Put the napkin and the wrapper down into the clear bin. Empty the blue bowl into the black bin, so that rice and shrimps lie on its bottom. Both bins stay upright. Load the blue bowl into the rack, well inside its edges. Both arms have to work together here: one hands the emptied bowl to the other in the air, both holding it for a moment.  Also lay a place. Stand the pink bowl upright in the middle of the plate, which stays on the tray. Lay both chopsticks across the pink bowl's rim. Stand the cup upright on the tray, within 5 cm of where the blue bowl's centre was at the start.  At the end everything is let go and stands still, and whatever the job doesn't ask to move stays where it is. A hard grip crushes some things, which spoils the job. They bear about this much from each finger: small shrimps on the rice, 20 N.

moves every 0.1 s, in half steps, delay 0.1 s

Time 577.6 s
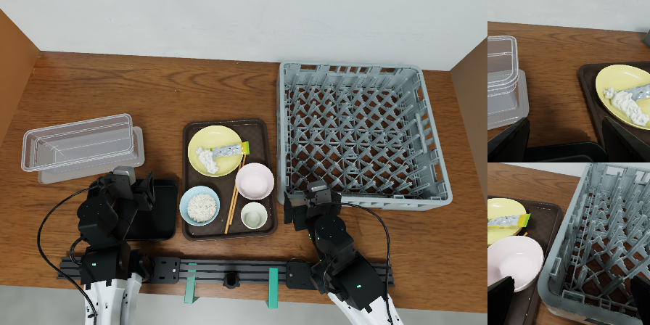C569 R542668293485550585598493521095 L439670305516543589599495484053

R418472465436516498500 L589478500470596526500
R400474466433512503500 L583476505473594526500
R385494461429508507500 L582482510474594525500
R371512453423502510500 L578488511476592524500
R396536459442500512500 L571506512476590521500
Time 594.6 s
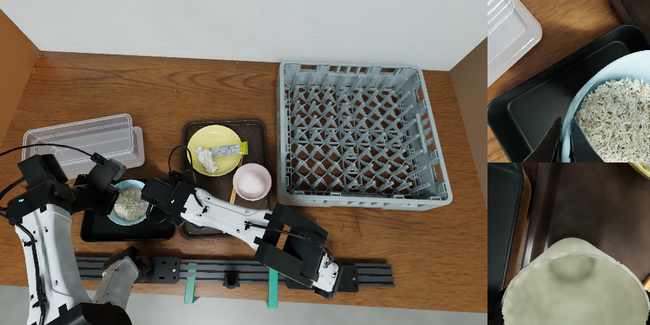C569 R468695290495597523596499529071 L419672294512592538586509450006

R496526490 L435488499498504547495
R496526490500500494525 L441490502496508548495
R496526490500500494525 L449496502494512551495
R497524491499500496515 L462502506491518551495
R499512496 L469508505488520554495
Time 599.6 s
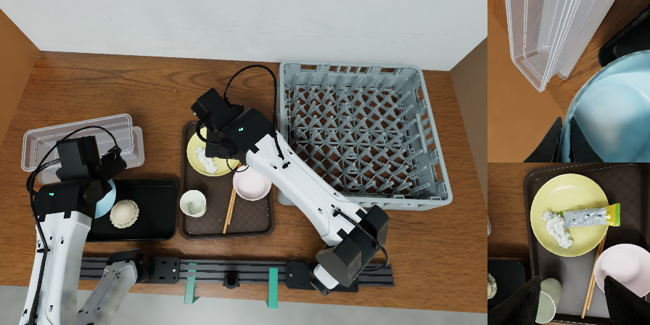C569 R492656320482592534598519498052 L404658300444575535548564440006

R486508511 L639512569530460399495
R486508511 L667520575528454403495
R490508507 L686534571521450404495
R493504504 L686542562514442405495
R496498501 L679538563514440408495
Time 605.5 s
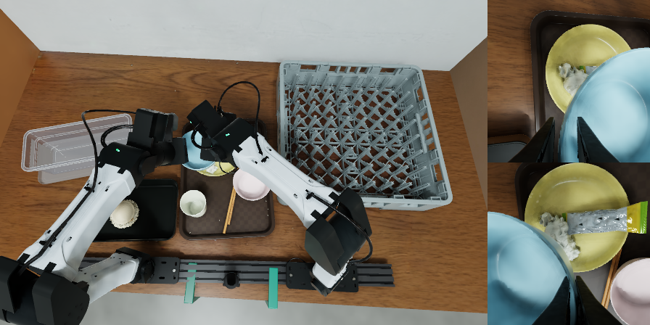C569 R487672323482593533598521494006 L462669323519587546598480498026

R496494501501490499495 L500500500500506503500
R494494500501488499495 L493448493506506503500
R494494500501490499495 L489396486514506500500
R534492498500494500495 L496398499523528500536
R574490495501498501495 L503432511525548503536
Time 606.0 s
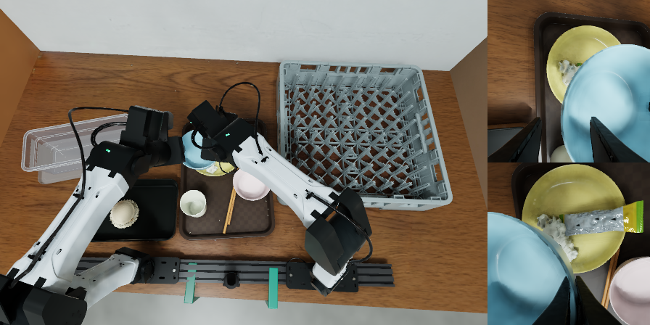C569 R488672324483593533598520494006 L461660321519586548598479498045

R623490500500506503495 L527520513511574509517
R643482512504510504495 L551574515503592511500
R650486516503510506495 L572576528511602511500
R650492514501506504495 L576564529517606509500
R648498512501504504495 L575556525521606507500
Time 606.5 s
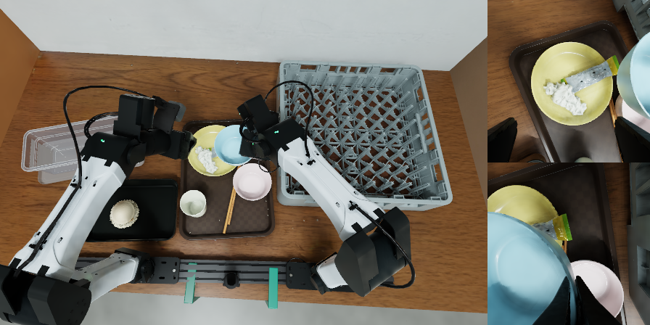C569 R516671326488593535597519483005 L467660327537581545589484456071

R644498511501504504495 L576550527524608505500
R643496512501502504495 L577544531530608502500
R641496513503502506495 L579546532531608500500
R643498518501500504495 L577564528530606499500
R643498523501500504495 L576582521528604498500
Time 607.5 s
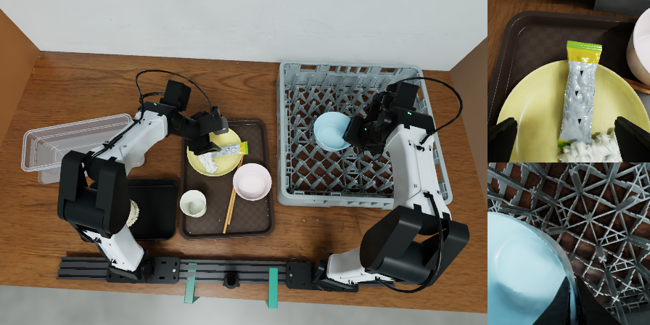C569 R589671333496593536590519460005 L485685337561579511512505401071

R544564505498492510495 L510534476493512496500
R510554510501490507495 L509534478493510496500
R494538514503490509495 L509534478492510497500
R496520513504494507495 L507528479493508498500
R494514508504496507495 L506516486496506499500
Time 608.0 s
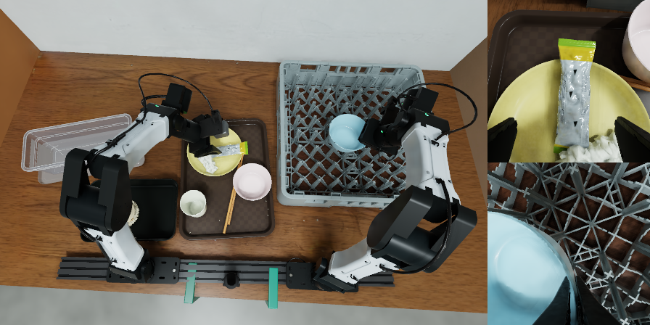C569 R596677335496593537590519462005 L486688335562578508508503400071

R496516504501498507495 L503506492
R493516501500498508495
R493516501500498508495
R493516501500498508495
R496516501498498507495
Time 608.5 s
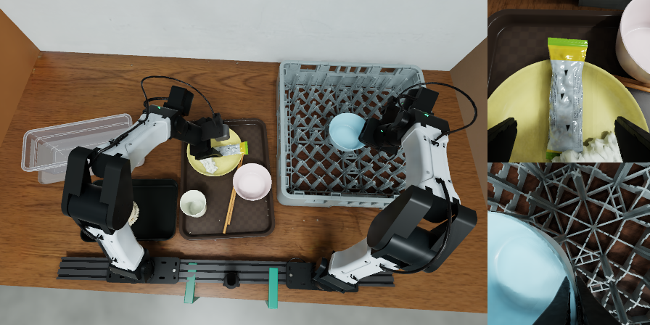C569 R596677336495592538590520462005 L486689334563578505506502400071

R496512501
R497508500
R497506500
R500506500
R500506500
R500506500
R500506500
R500506500
R500506500
R500506500
R500506500
R500506500
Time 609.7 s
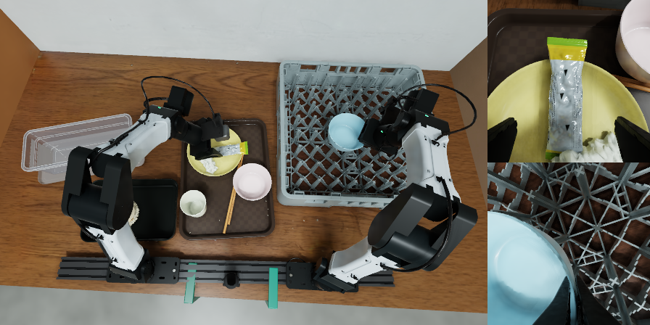C569 R595678336492592538590523463005 L486689334563578505506502400071

R500506500499500499533 L506518503
R500506500499500499533 L511538503500504500500
R500500500500500500520 L514554500
R501486499 L514556497497506500500
R504434501510500493500 L516546499
R507386504516500490500 L514540500
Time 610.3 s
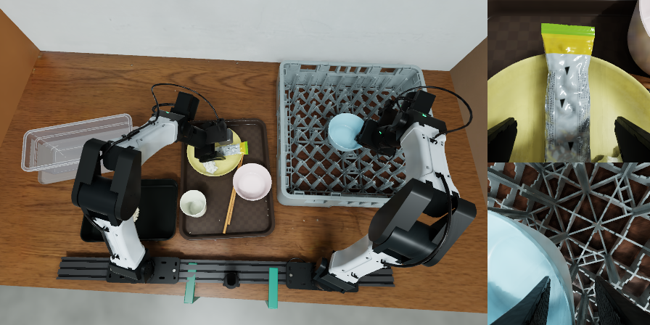C569 R595681335491593535590523462037 L489698335563578504504502400071

R507350499519498490500 L516534499
R507330496523496486500 L511530497
R461380465519474485500 L507518499
R417432444514450483500 L501506499
R387466429512434480500 L501500501500498500473
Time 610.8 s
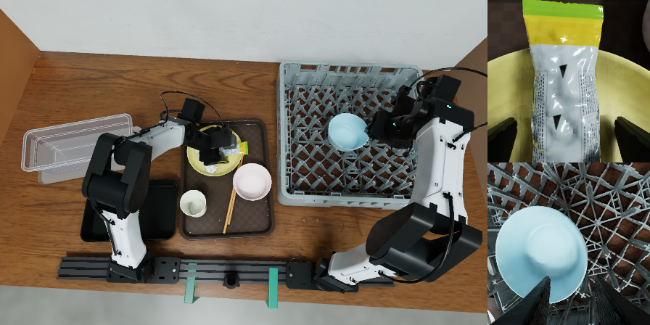C569 R593661332493591540593520470037 L491705334563578503502502400071

R372480432512426480500 L501498501500498500473
R398492449509438486500 L500498500499498501468
R423500463504450490500 L500498500499498501480
R455504480502470493500 L500498500500500500464
R475500488501482496500 L499498501500500500466
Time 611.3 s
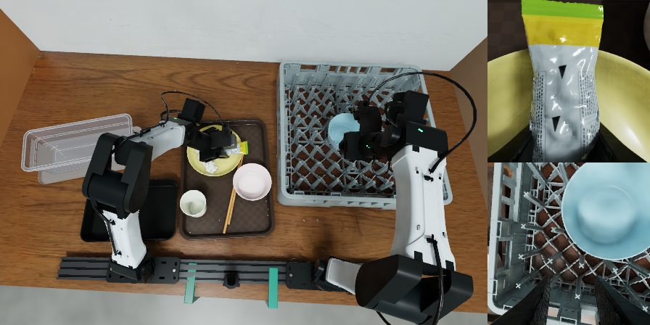C569 R573660321486591538599512508037 L491705334563577503502502400034

R489490491504492499500 L500498500500500500467
R492486494504496499500 L500498500500500500468
R492486494 L518476513504500499468
R492486494 L536454523509500497490
R493488496 L548422526513500496490
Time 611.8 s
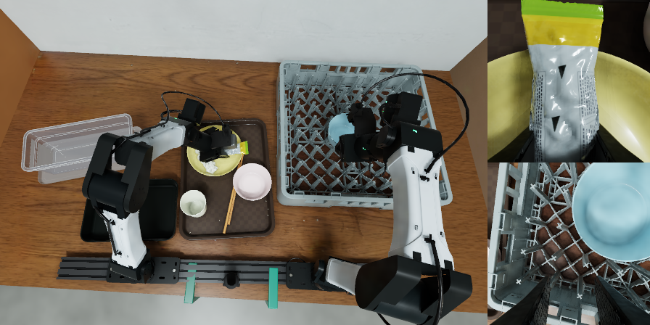C569 R571660321485591538599511513037 L492704334563577503502502400032

R496494496 L550394529516498496490
R496500496 L531384526516496496490
R497500497 L517378529517496495490
L508406528516496496490
L505436526513498496490
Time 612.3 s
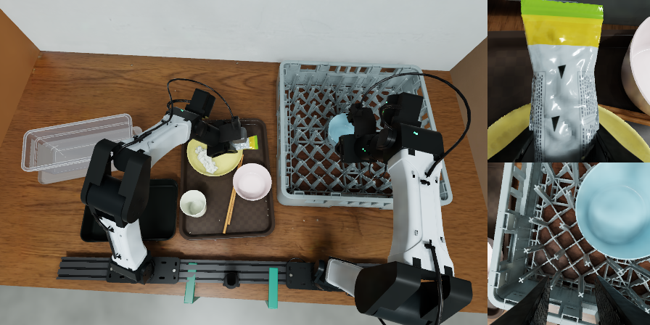C569 R571659320485591539599510513037 L499692334563577503502502400032

L502456523511498497490
L503460520511500497490
L504460521513500496490
L504460521513500496490
L503466517511500497490
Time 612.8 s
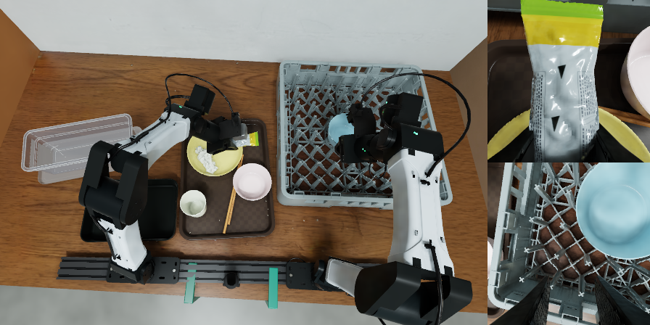C569 R571659320485591538599511513037 L499689335564577504502503400032

L500472514509500497490
L498484507
L499496501
hold
hold
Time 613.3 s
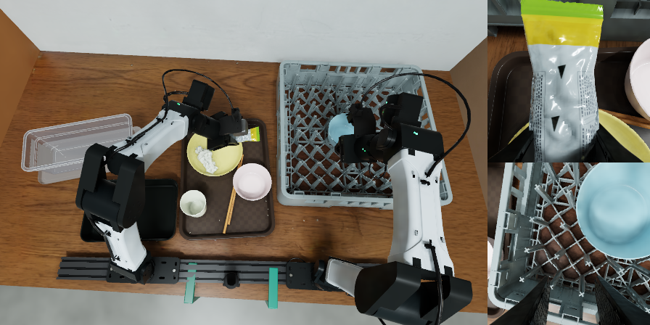C569 R570659320485591538599511514037 L500685337565576507502507400032

hold
L462494498498498507490
L425484497497496514490
L383470505501494521490
L360460516505494526490
L344460517508496528490
L336464517509498533490
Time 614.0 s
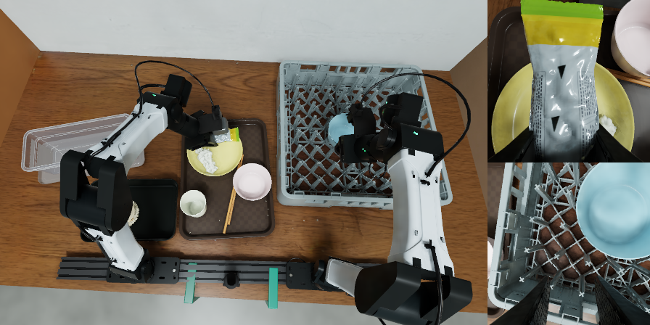C569 R570659320485591538599511514037 L480681335555584504507500400032

L330476514507498535490
L327484512502500537490
L324492509499500537490
L323498507497500537490
L322506506492500538490
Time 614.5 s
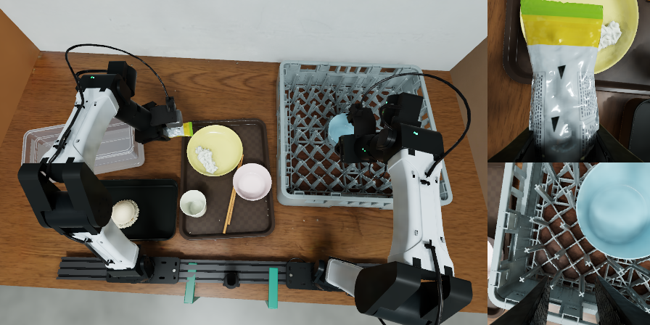C569 R570659320485591538599511514037 L442671336534594507514502401032

L320512504490500538490
L318518502488500539490
L316518497488500539490
L325536495485502537490
L330556492484502532490
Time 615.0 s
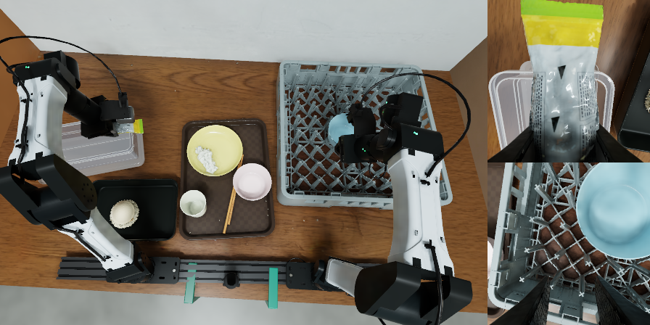C569 R570659320485591538599511514037 L409668337512599506519504402032

L374606480478502521490
L413644470476504510490
L458654468477504502490
L483652469477504497490
L490612487487502498490
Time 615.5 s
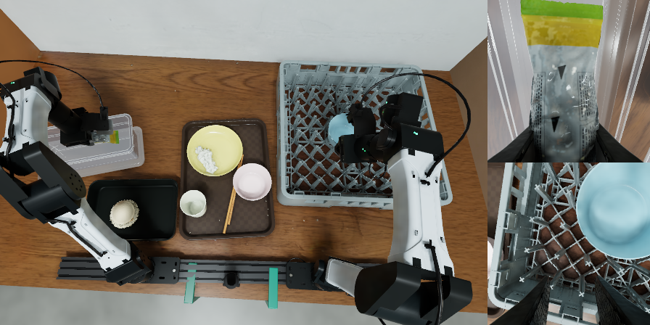C569 R570659320485591538599511514037 L389686336500600501518502402032

L489582500496502501490
L490558496
L497550483490500498490
L499546479487500496490
L499546479487498496490
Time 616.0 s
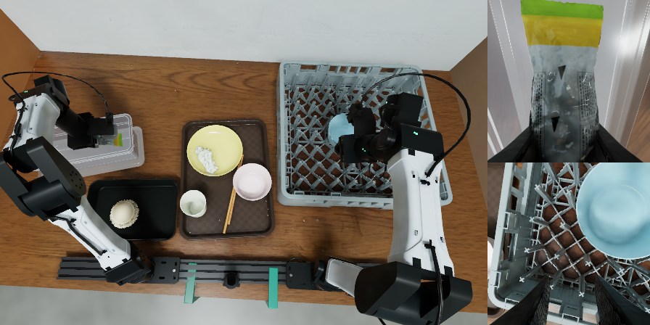C569 R570659320485591538599511514037 L387691338498600505517505402032

L497544480489498497490
L497544480489498497490
L499540482489498497490
L500526489493500498490
L500510494
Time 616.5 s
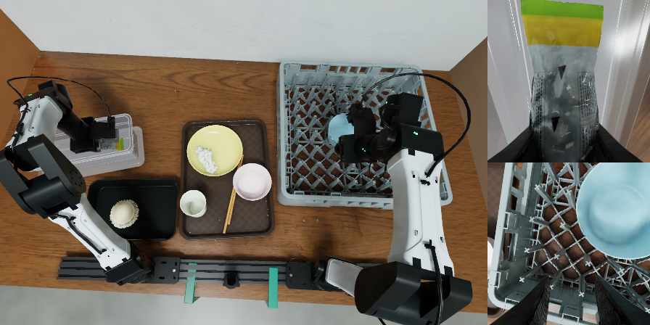C569 R570659320485591538599511514037 L387696336499600500518501402032

hold
hold
hold
hold
R468512484504480496515 L501498501500500500515
R434524469506462492514 L499498501500500500515
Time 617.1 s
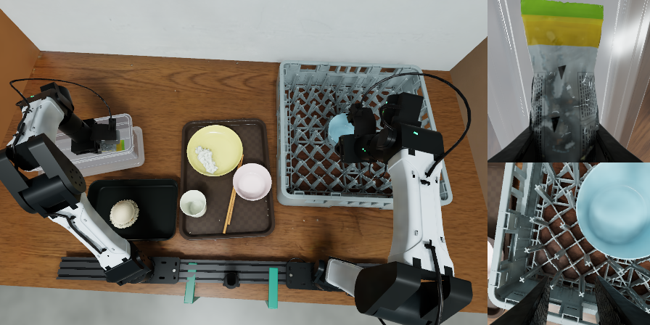C569 R570659320485591539598510514041 L387697335499600499517500402032

R389544443507438485506 L500498503500500500513
R367562432507424479500
R360570422506416475500 L496438513507500502500
R365572422508414470500 L491380522514500506500
R370574423509416469500 L504332530518498507500
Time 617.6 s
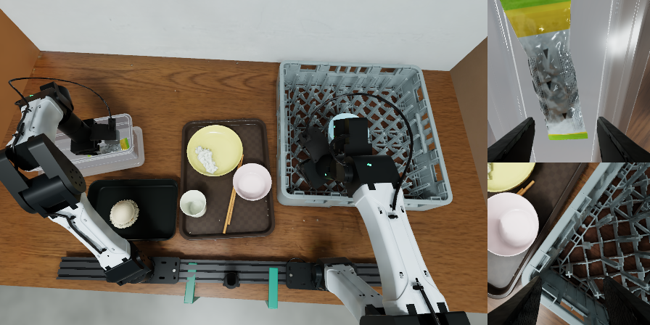C569 R539666307473589537577497564051 L387692335500600497517497402046

R372576423510418468500 L519308526521496507500
R379588425508422465500 L575356511521466502540
R388596430506424463500 L624416502524438496540
R430596454505448470500 L664468488523414486518
R469590471506470477500 L671494487524400479500
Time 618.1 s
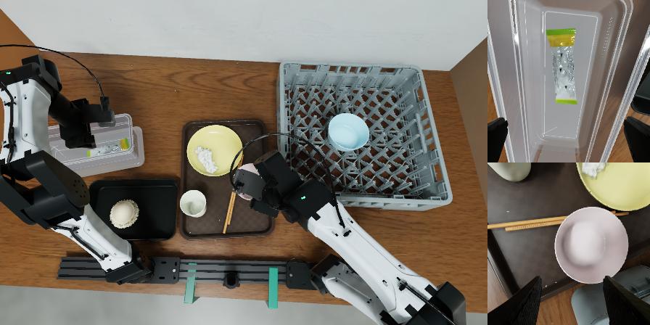C569 R508678292466590526526483595051 L402671335497600508535508407085

R503562489506488483500 L666500484524392476500
R514544492500496486500 L661496483524388476500
R517536497499500487500 L657496481523386475500
R516534496497502489500 L650496482523386475500
R516534496497502489500 L640498481520384478500
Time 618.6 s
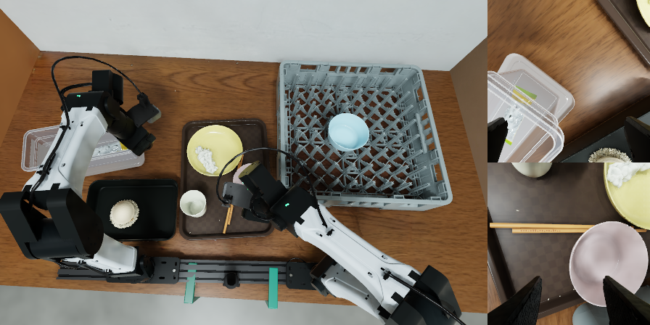C569 R507681291467590527521479596051 L433674333499598521578514439085

R516534496497502489500 L632498481520384481500
R513526496497500491500 L629500489521384482500
R507514499 L627500499524384482500
R503506500 L624512499524384482500
L623524500523386483500
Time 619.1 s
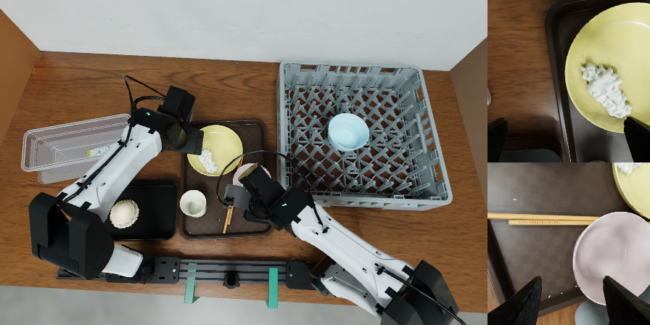C569 R509685290471592526520479596051 L464677330493595529599509494085

L583542503520408489500
L542556501517430495500
L511538503514454497500
L494522497507472502500
L497506497506486503500
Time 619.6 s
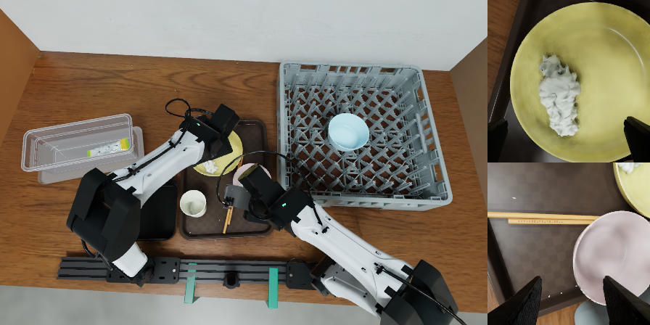C569 R509686290471592526520479596051 L478687329484594530593504538085

L501502499504492501500
L501502499504496501500
L503502497
hold
hold
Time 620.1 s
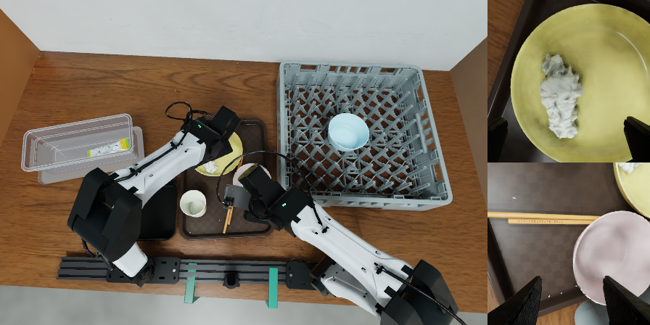C569 R509686290471592526520479596051 L478687329482593531591503541085

hold
hold
hold
hold
R497518506 L496520504500492500483
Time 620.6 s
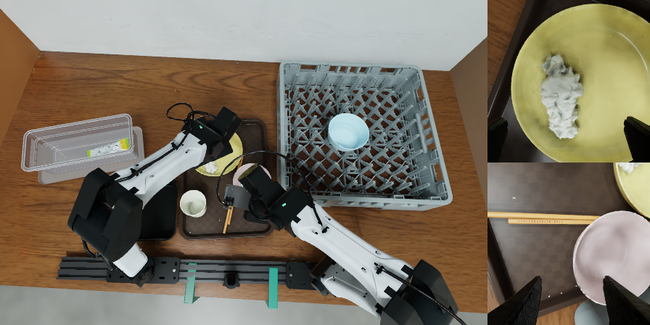C569 R509686290471592526520479596051 L478687329482593532591504542085

R494538514 L490540507500486500483
R494552514 L484556507499482501491
R497554511 L480564505494482503500
R500546511 L482556507497486503500
R500542511 L481550510499488501500
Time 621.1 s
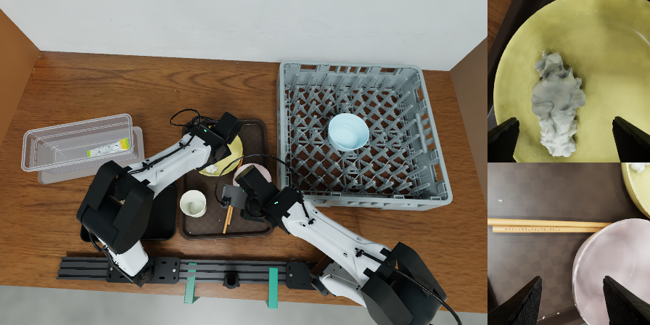C569 R507694293471592527519478596051 L478696330480593531588503548068

R501536510 L480544508499492501488
R501534510 L480542508497494503488
R503520506 L482528504496496501494
R503510503 L486516503
R501500501500502500479 L487506504
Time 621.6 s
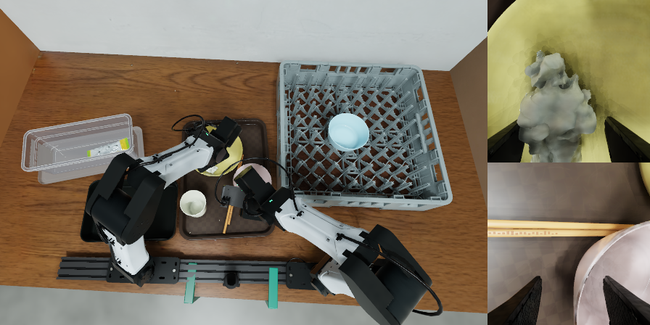C569 R506701294472592526519479596051 L477703331479593531586503550057

R501500501500502500479 L490506504
R501500501500502500471 L490506504
R501500501500502500480 L490506504
R501500501500502500487 L493506501499498501473
R501500501500502500495 L497504500499500501473
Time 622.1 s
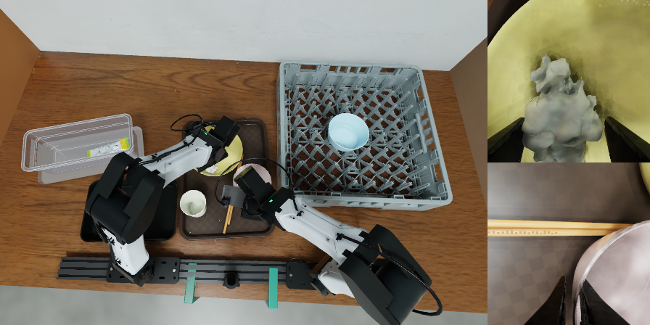C569 R506701294472592526519478596009 L475703331478593530586503551049

R501500501500502500492 L500502500500500500460
R501500501499502501494 L500502500500500500463
R501500501499502501495 L500500500500500500464
R501500501499502501495 L500500500500500500465
R497470508504500504495 L508468511504500496465
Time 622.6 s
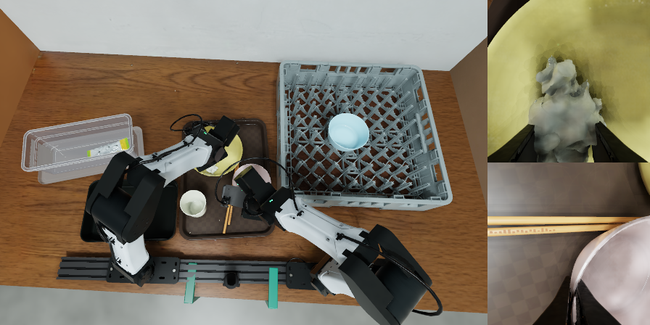C569 R507701295472592527519478596005 L475703331478593530586504551035

R493438515510500510495 L514438523511500492490
R493412515510500510495 L515410524511500492490
R484388518511498511495 L515386521513500490490
R480392519511498511495 L517382523514500489490
R481406518511498511495 L515394521516500490490
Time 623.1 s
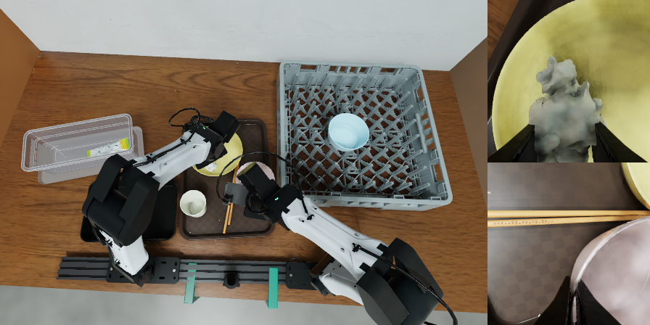C569 R508693294473592526520479596005 L475696332478593529586505552035

R484434515510498510495 L514424517511500492490
R486452511508498509495 L511446514510500493490
R487462510507496507495 L511454514510500493490
R487464510507496507495 L510456513510500493490
R486462511508496509495 L510456513510500493490
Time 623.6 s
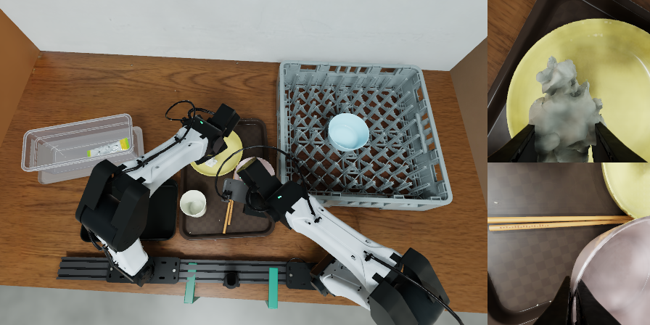C569 R508687295472592527521478595005 L476690332478593530586503552035

R486462511508496509495 L510456513510500493490
R487470510507498507495 L508462511510500493490
R493482504 L506474506507500496490
R497496500 L501490501
hold
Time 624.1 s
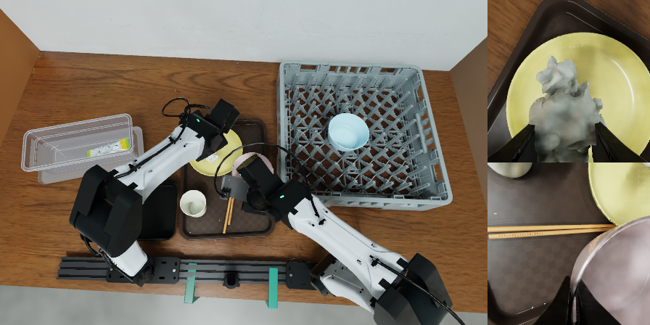C569 R506683297469590531521475595005 L477685334481592535586498552035

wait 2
R474512522497506497495 L458500491494488497490
R450526543494512494495 L414498483489474494490
R417538572492524491495 L372486483487458487490
R397544586492532491495 L355486479486450483490
R385538600494540491495 L350476486489444477490
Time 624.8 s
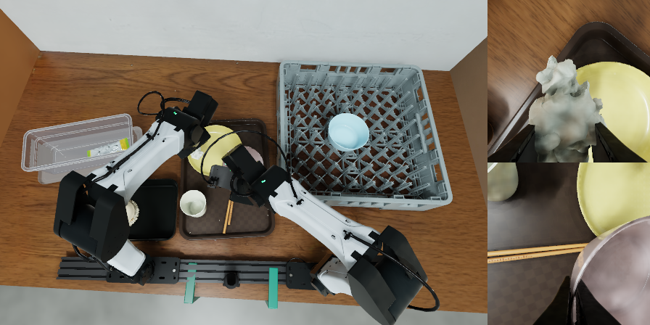C569 R496685305471591528525478594005 L461680335479593530576497565035

R385536603496542493495 L350470495492442474490
R405554586496540493495 L350480498488442473490
R423572572499536493495 L351488505489442472490
R460582536497528491495 L351494505488442470490
R487584510497520491495 L351504502486444469490
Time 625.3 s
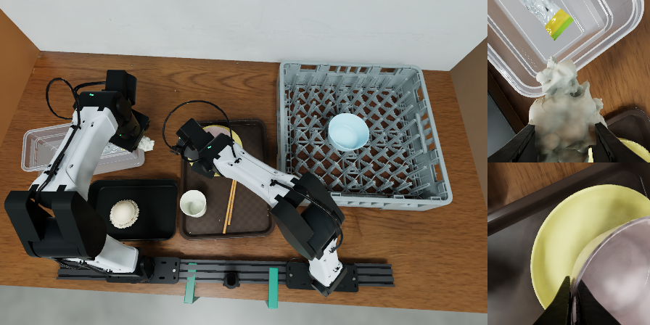C569 R474694325479593531544480588005 L420671334482597513535493594035

R494558503501512496495 L351510505486444469490
R493538504504508499495 L351508508491444470490
R501536496503506494495 L354524511492446472490
R507540490499506490495 L357542508491448473490
R510542485497506489495 L397596497486462474490
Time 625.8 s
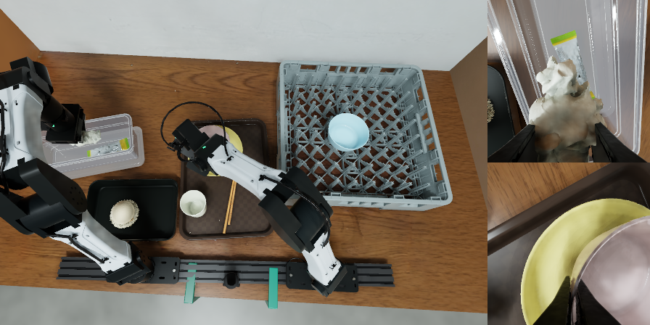C569 R471695328477591535547479586005 L387669334492600502497498600035

R509542486496504490495 L435640491483476477490
R509542486496504490495 L476648493485490481490
R509542486496504490495 L502644493488496484490
R509538486497504491495 L508612503496500490490
R509526489499502493495 L506584509502500493490
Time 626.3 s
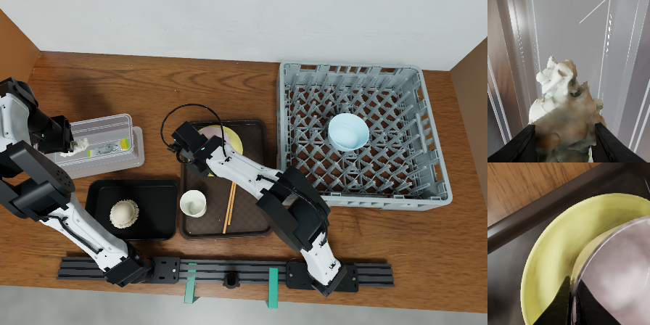C569 R472698327480592534548479585005 L372687334498600497483503598034

R506512497 L510560504499500493490
R503506500 L514552495496500490490
R503506500 L517550489493500490490
R503506500 L517548489492500489490
R503506500 L517544489492500489490
